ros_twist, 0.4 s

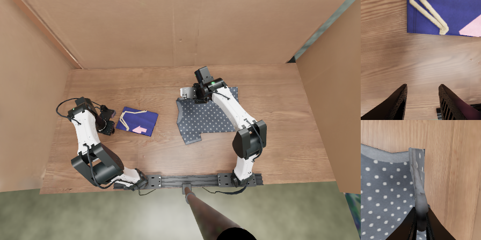R 441 -39 161, 33 28 -90, 93 5 36, 12. L 259 416 135, -1 0 -100, -21 -98 1, 39. Camera 29 39 930, 33 0 -94, -2 -100 -1

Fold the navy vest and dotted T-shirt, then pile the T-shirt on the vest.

right_twist: {linear: {x: -0.036, y: 0.000, z: -0.006}, angular: {x: 0.00, y: 0.00, z: 0.00}}
right_gripper: {position: 0.000}
left_twist: {linear: {x: 0.000, y: 0.000, z: 0.000}, angular: {x: 0.00, y: 0.00, z: 0.00}}
left_gripper: {position: 0.040}
